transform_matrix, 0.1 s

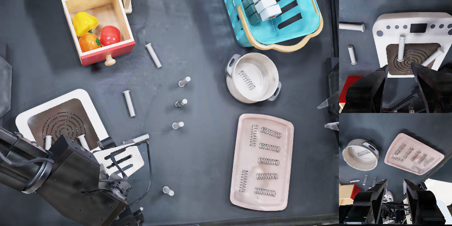R -71 -239 175, -14 45 -88, -96 -29 0, 32. L -129 215 95, 28 8 -96, -41 91 -5, 34. Camera -120 202 715, 10 -22 -97, -3 -97 22
right matrix: 0.257 -0.956 -0.139 -0.071 -0.846 -0.293 0.446 -0.239 -0.467 0.003 -0.884 0.175; gripper: 0.032
left matrix: -0.866 -0.415 0.280 -0.129 -0.410 0.909 0.080 0.215 -0.287 -0.046 -0.957 0.095; gripper: 0.034

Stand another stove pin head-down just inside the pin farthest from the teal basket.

right matrix: 0.257 -0.956 -0.139 -0.071 -0.846 -0.292 0.446 -0.239 -0.467 0.003 -0.884 0.175
left matrix: -0.862 -0.399 0.314 -0.131 -0.385 0.917 0.108 0.218 -0.331 -0.027 -0.943 0.090
